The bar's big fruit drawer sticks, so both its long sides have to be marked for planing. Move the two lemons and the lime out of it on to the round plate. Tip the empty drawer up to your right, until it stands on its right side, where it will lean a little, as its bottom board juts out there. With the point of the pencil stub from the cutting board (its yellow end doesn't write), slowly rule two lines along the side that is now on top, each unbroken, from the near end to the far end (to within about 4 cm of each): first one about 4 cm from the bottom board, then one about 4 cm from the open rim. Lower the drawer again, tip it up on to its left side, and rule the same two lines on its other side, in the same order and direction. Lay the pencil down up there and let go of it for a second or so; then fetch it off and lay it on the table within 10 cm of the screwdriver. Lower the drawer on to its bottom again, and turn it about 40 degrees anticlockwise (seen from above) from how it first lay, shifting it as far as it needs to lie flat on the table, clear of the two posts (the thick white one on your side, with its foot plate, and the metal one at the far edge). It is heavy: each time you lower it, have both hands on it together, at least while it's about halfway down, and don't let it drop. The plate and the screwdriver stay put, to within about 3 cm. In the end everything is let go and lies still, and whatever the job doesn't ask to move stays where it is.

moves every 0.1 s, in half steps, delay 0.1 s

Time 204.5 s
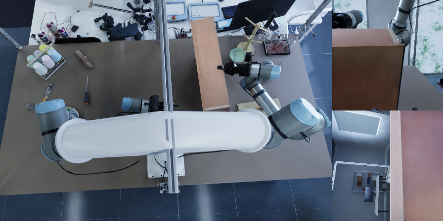C573 R572794409405523522524597503016 L515818350597525496496500400051

R546506506498502510490
R548506506498502512490
R548508506498502512490
R546508506498502512490
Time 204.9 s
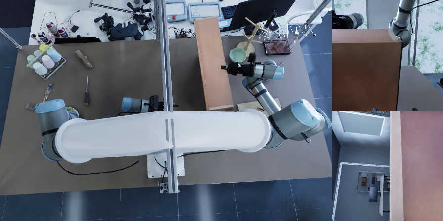C573 R578794410404518522519598502016 L515818350597525496496500400051

R546508506498502512490
R546508506496502512490
R548510506496502512490
R546510506496502510490
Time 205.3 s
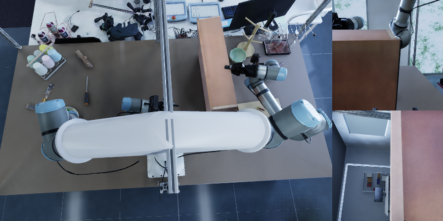C573 R583795410403514522515599502016 L515818350597525496496500400051

R546510506496502510490
R548512506498502512490
R548512506498502512490
R550512506498502512490
